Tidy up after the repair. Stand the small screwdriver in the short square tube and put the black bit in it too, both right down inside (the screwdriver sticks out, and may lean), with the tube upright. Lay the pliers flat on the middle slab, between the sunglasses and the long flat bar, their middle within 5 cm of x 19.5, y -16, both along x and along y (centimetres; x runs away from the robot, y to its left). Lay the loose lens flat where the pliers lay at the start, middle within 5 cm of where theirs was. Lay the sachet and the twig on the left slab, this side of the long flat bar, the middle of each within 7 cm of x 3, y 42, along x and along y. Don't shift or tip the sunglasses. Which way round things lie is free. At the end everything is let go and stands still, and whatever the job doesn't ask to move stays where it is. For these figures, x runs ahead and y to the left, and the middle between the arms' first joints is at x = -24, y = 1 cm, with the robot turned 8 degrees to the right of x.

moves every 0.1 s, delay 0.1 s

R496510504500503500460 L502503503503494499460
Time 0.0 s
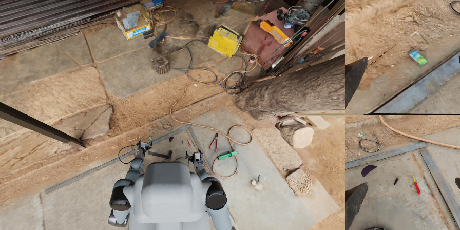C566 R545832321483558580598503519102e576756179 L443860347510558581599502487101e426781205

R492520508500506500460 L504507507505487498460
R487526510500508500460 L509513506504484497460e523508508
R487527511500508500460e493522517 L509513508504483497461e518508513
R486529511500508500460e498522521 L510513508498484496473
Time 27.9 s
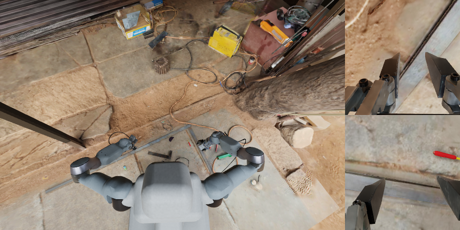C566 R569869332469595494438484577064e623731282 L413872333500599514586507449030e370739269

R535503515503489493500 L503500522498512502500
R535504514503490493500 L505500519497511501500
R535504514502490493500 L503500521498511502500
R535503515502490493500 L503501521498511502500
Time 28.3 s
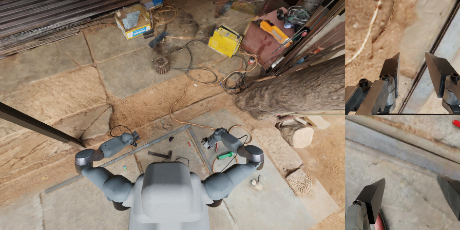C566 R582870338479597494425488565064e622730284 L415873340501600510576506435030e374736281

R535503515503490493500 L505501520498511502500e517489533
R535503514503490493500 L504501521498511502500e519487534
R534503513502490494500 L502501520498512502500
R532503513502491494500 L500502519498510502500
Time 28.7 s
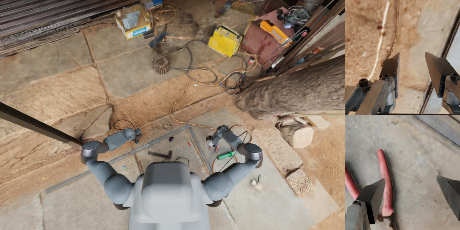C566 R597871345489599496414493551064e621730287 L419873349501600506562504421030e381733293

R523502508501494495500 L499502512499506502500
R518502506501495496500 L501502512499505501500e515492519
R517502506501495497500 L501502510498506501500e516491520
R517502505501496497500 L499500512499506502500
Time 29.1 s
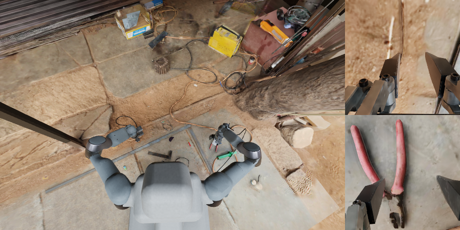C566 R605871348495600497410497543064e620730289 L420874353501600503555502416030e387732300

R515502505501496497500 L498501509500504501500
R511501504500497498500 L500501506500504501500
R509501503500497498500 L500501506499503501500e511494512
R509501503501497498500 L501500506499503500500e512493513
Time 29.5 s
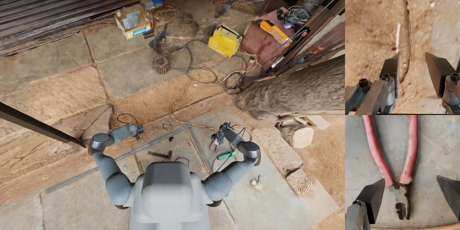C566 R609872350498600498408499540064e619730290 L420875355500600502551502414030e390731303

R508501502e497494507 L498500507500503501500
R509501502500498498500e496494509 L498500506500502501500
R510500502500497497500 L501500505500502501500
R506501501 L500500504
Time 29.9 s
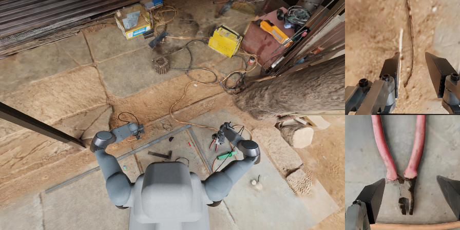C566 R612872351500600499407500536064e618729292 L421875357500600502548501412030e393729307

R503501500 Le505496505
Le504496505
L499499502
L499499502
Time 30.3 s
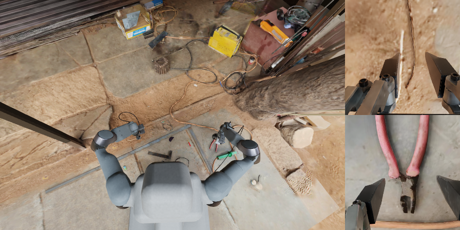C566 R612872351500600499407501536064e618728292 L421875357500600502547502412030e395729308

hold
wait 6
R501503500 L500502499
R501506500 L499504499
R501506499 L499504498
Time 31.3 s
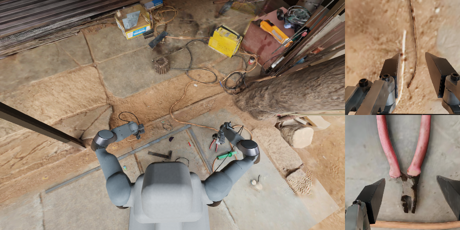C566 R613873351501600499407501536064e618729292 L421875357499600502547502412030e395729308

R502506499 L498505498
R502506500 L498506498e506499505
R502505499e495498507 L498504498e507498505
R502505499e495498508 L496503500
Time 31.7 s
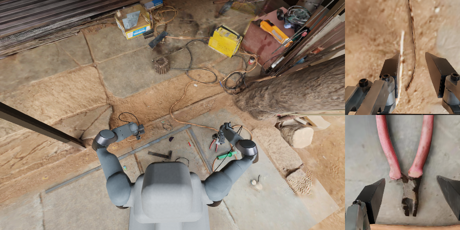C566 R613875351501600499407501536064e616730293 L421877357500600502547501412030e396729309

R503505500 L497503501
R502505500 L499504499
R501506499 L499505498
R501507499 L499505498
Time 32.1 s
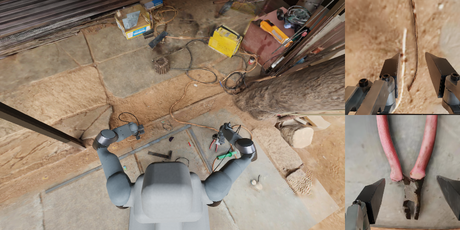C566 R614877352501600499407501536064e614731296 L420879357499600502547502412030e397729310

R501506499 L499504498e506500504
R501506499e494500507 L500505498e507500505
R501507499e493501508 L498504500
R501505500 L498504500
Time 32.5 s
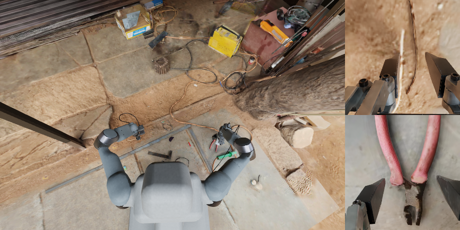C566 R614880351501600499406501535064e613732297 L420880357500600502547502412030e399730310

R502505501 L499505499
R500507500 L500506499
R500506498 L500504499
R500500500 L500500500
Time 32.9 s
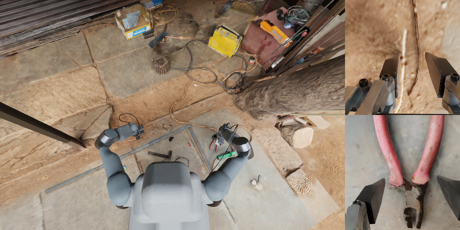C566 R614882352501600499406501535064e611733298 L419881357500600502547502412030e400731311

R500500500
L500499500
hold
R499500499500500500460 L499500499500500500469
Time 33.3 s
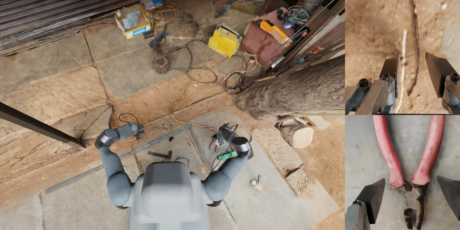C566 R614882352501600499406501535064e611734299 L420881357500600502547502412030e400731311

R499500499500500500460 L499500499500500500469
R499500499500500500460 L499500499500500500480
R499500500500500500460
R499500499500500500460
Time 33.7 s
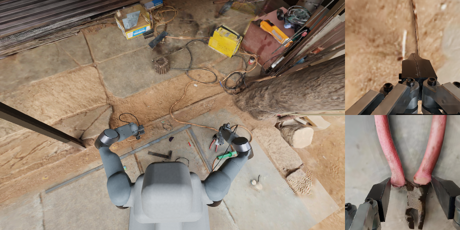C566 R614882352501600499406501535050e611733298 L420881357500600502547502412000e399730311

R499500499500500500460
hold
R499496500 L500496500
R499492500 L500492500
R500480501 L499483500
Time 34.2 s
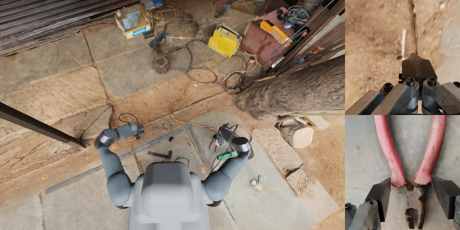C566 R614881351502600499406502535050e612732298 L420879357500600502547502412000e398729310

R500470501 L500476499
R498478502 L501484500
R495492502 L502495500
R496499500
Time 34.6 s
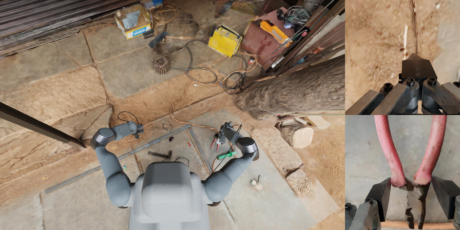C566 R614874351502600499406502535050e616727296 L420873357500600502547502412000e396724310

hold
hold
L500504498499500500527
L500506498499500500527
L500506499500500500521
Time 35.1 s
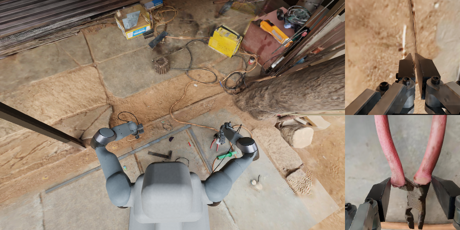C566 R614874351501600499406502535050e616727296 L419874357500600501547501412013e396725310

L500506499500500500506
L500507500
L501507500e509502505
L501507499e509502505
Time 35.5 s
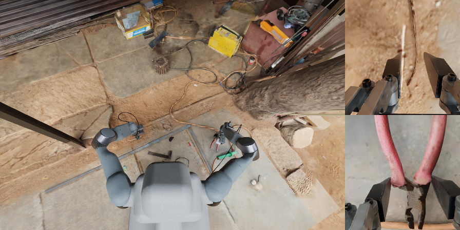C566 R614874352501600499406502535050e616727296 L419876356500600501547501412026e397726310

L498507500
L498506501
L500507499
L501507499
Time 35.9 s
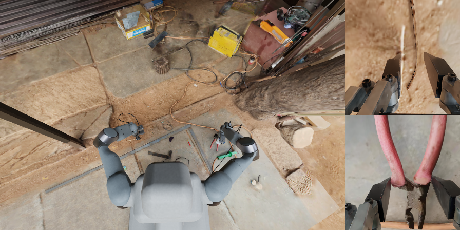C566 R614874352501600499406502535050e616727296 L419879356500600501547501412026e399728311

L501507499
L501506500
L502506501
L502505501
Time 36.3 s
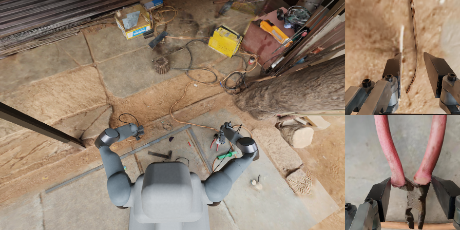C566 R614874352501600499406502535050e616727296 L419881356500600501547501412026e400729311

L500500500
hold
L500499500
hold
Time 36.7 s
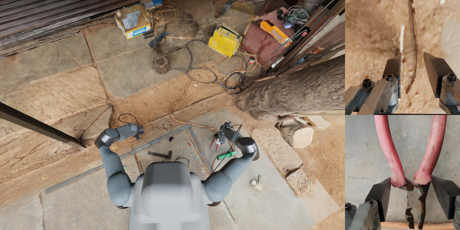C566 R614874352501600499406502535050e616727296 L419881356500600501547501412026e400729311

hold
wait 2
L500500500504500503500
L500500500508500505500
L505500495509500504500
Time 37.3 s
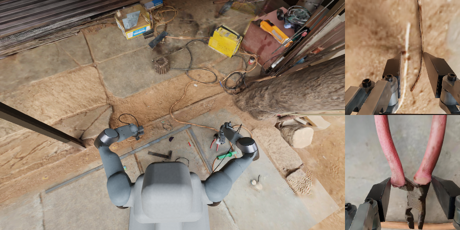C566 R614874352501600499406502535050e616727296 L417881357495600508547509412026e399729311

L506501495509500504500
L506502495505500502500
L506504495
L501504499e507498505
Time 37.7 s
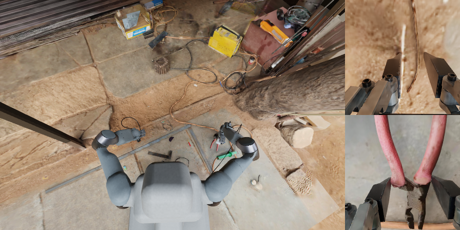C566 R614874352501600499406502535050e616727296 L419882356491598516546519413026e397729309

L500504500e508498506
L500500500
hold
L500499499
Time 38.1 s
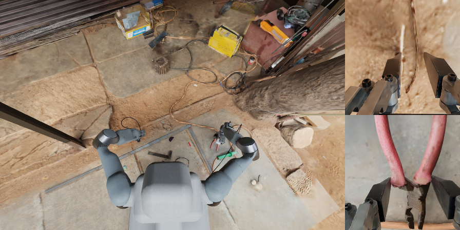C566 R614874352501600499406502535050e616727296 L419882356491598516546518413027e398728310

hold
hold
hold
hold
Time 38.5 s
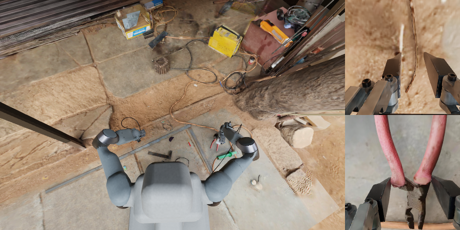C566 R614874352501600499406502535050e616727296 L419881355491598516546518413027e398728310

L500501500499499500473
L500502500499499500473
L501498501500500500483
L501493500
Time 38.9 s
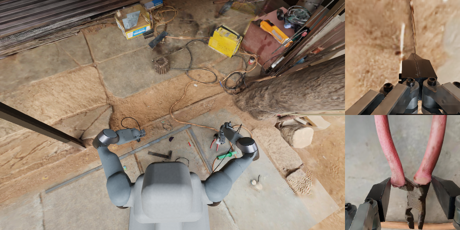C566 R614874352501600499406502535050e616727296 L419881355491598516547518413000e398727311

L501483500
L500476501e495476504
L502483501e499483504
L501494500
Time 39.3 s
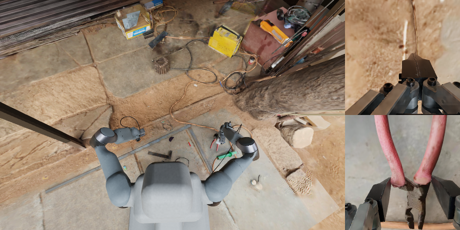C566 R614874352501600499406502535050e616727296 L418875356491598516547518414000e396722311

L501501498
hold
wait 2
L510502504500498500522
L517503509500497500522
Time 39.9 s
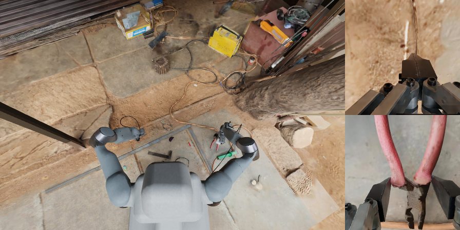C566 R614874352501600499406502535050e616727296 L419875356490598515548518414003e397722312

L518502510500498499517
L512501508501497500505
L510501506500497500500e514499508
L513501505e516498510
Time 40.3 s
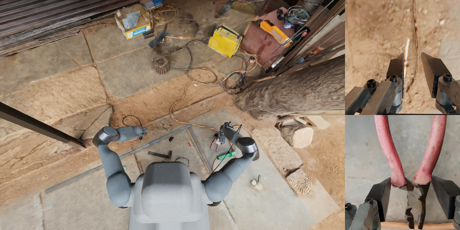C566 R614874352501600499406502535050e616727296 L425875359491598515551518416021e400723313

L507500507501499501500
L504500506
L507501503500499500500
L508501504500498499500e512498507
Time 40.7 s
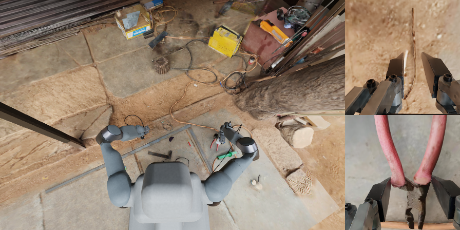C566 R614874352501600499406502535050e616727296 L428876361490598516552519417021e405723316

L507501504e514497508
L503499505
L500499503
hold
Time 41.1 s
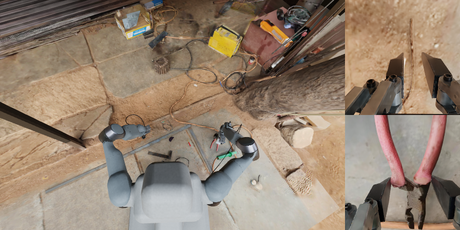C566 R614874352501600499406502535050e616727296 L430876362491598515554518417021e408723318

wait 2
L500503502500500500495
L499505503500500500495
L499506501
L499507501
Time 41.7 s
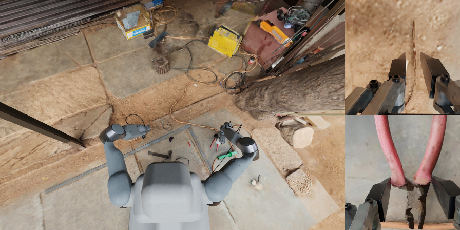C566 R614874352501600499406502535050e616727296 L430877363490598516554518418017e410724318

L500507501e512503504
L500506501e512501505
L498505501
L498506501
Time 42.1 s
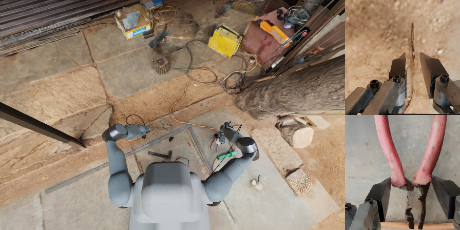C566 R614874352501600499406502535050e616727296 L430879364490598516554518418017e412725319

L500506498
L500504498
L500503499
L500504499
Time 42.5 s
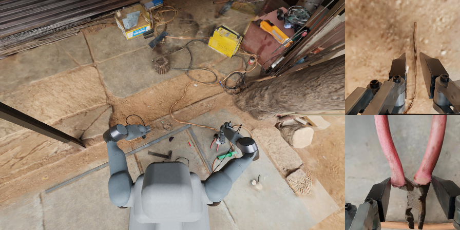C566 R614874352501600499406502535050e616727296 L430881363490598516554518418017e413726319

L501505499
L501504499e507502502
L500500500
hold
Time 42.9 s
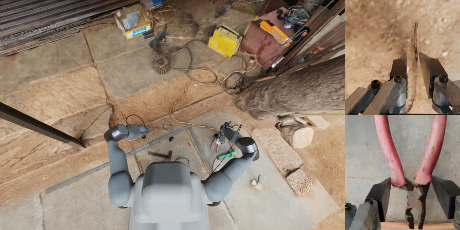C566 R614874352501600499406502535050e616727296 L430882364490598515554518418016e414726319

L497499499
L497500498
hold
hold
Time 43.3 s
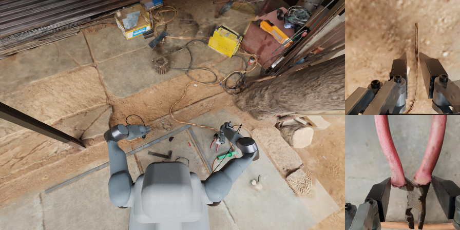C566 R614874352501600499406502535050e616727296 L430881364490598516554518418016e414726319

hold
L500500499500499500495
L500502499500499500495
L500502499500500500493
L500501500499500500494
L500500500500500500495
